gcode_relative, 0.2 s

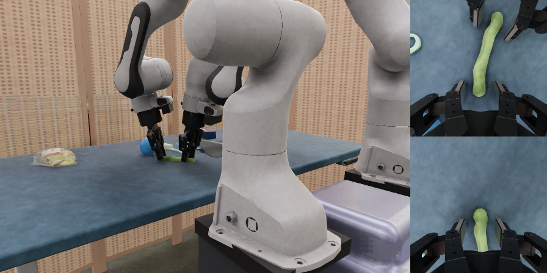R 451 106 23, 15 9 -99, -51 86 0, 40. L 523 170 24, -16 -21 -97, -81 59 1, 41. Camera -368 614 280, 80 -56 -19, -57 -82 0

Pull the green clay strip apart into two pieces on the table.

T1 G91 G1 X-1.5 Y-0.3 Z1.1 A0.0 B0.0 C0.0 S16.1
T2 G91 G1 X0.0 Y0.0 Z0.0 A0.0 B0.0 C0.0 S14.2
